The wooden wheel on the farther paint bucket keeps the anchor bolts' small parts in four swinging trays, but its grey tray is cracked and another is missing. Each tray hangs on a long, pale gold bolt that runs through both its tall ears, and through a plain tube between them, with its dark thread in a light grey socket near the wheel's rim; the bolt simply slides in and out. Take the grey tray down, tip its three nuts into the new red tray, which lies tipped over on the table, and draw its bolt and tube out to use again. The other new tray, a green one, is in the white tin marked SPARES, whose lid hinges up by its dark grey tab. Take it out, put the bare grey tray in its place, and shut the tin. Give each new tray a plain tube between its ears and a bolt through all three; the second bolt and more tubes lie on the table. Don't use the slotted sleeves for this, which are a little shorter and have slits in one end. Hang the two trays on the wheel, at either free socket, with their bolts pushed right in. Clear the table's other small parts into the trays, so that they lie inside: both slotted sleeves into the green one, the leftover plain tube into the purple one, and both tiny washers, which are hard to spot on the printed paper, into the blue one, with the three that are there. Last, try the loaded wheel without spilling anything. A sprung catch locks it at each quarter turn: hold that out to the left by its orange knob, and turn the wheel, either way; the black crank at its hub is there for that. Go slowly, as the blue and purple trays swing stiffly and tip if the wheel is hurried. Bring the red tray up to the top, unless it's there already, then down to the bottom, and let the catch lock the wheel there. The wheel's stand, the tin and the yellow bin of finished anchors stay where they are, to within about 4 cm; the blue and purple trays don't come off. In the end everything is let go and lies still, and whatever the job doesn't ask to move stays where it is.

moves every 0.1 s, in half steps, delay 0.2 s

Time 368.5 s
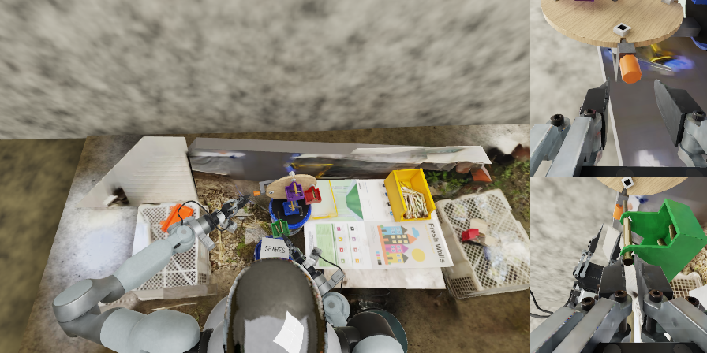C564 R512765323446510584525597505008e577734176 L480765360578515560487599491035e371710253

R487504531e479526524
R489508531
R491504532
R491502521
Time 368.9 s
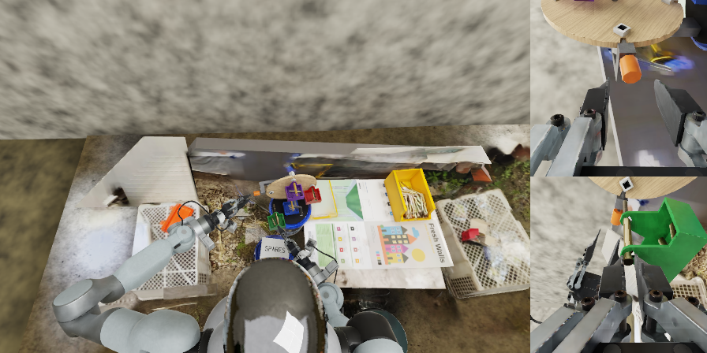C564 R508767332446509584525597505008e573741182 L480765360578515560487599491035e371710253

R492502518
R493502516
R495502515
R496502512
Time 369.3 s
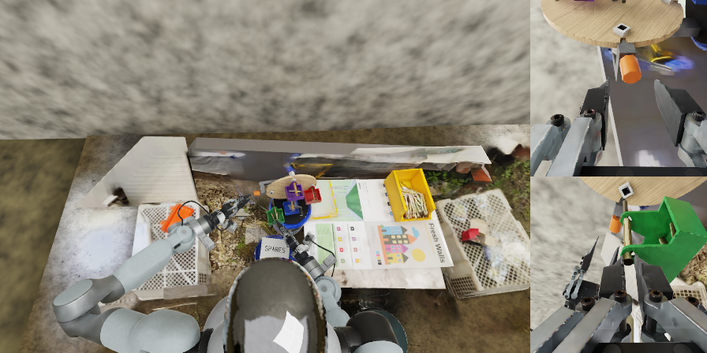C564 R507767336446509584525597505008e571745186 L480765360578515560487599491035e371710253

R496500510
R496500510
R496500510
R497502508
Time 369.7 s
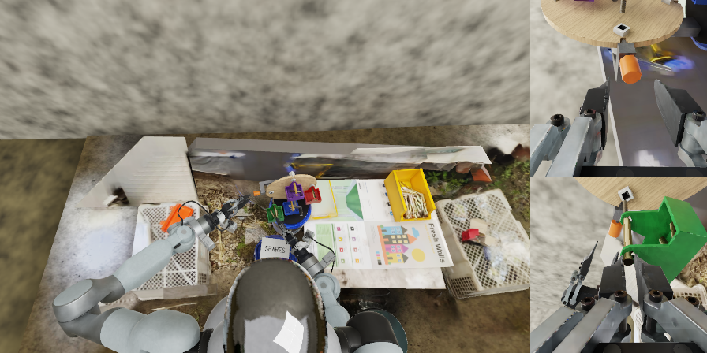C564 R507767339446509584525597505008e571746189 L480765360578515560487599491035e371710253

R497502503
R496502500
R497502499
hold
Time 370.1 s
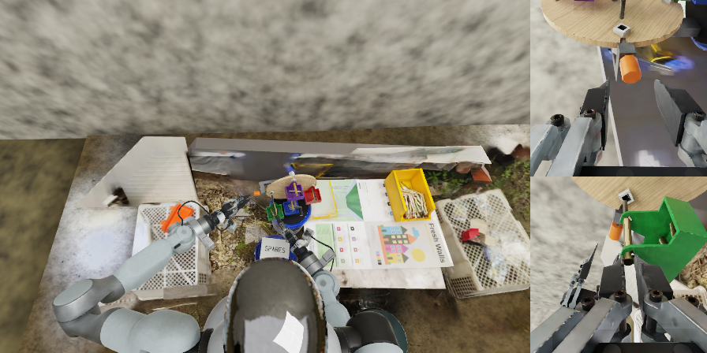C564 R507767340446509584525597505008e570748190 L480765360578515560487599491035e371710253

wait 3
R498502505498502501493
R498502512
R497498510
R499500507
R498500505
R497500508
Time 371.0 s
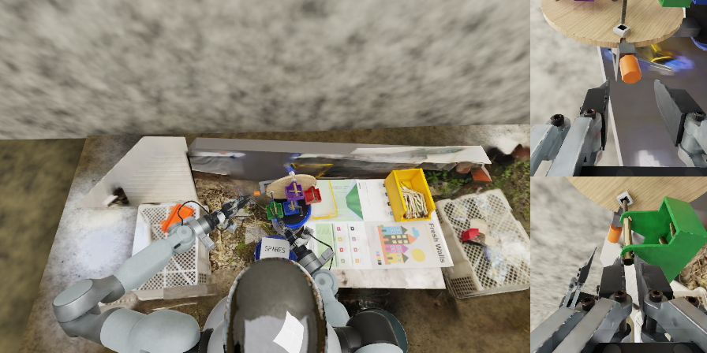C564 R506767342447510584525597504008e569748191 L480765360578515560487599491035e371710253

R497500508
R499500507e510504509
R498500505e510502509
R498500505
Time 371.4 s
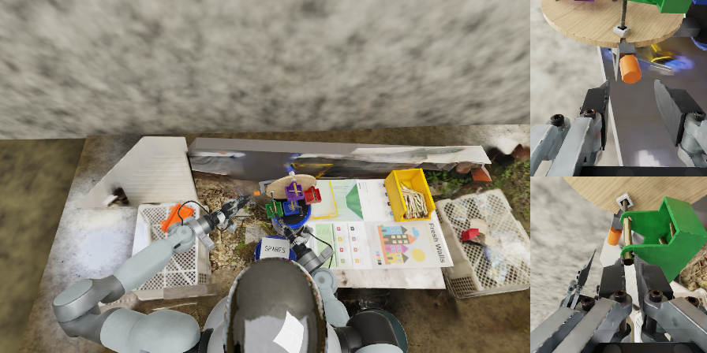C564 R506767343447510584524597504008e569749192 L480765360578515560487599491035e371710253

R498500505
R500500504
hold
hold
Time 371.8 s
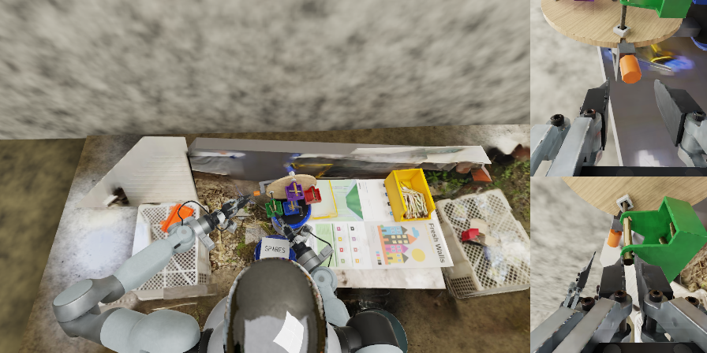C564 R506767344447510584525597504008e570750193 L480765360578515560487599491035e371710253

hold
R499500507
R495500515
R495500519
R495500519
R496500510
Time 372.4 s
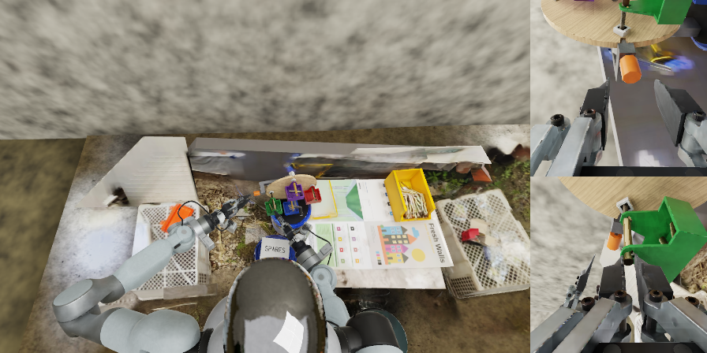C564 R505767346447510584525597504008e569751195 L480765360578515560487599491035e371710253

R497500508
R497500510
R496500512
R497500508
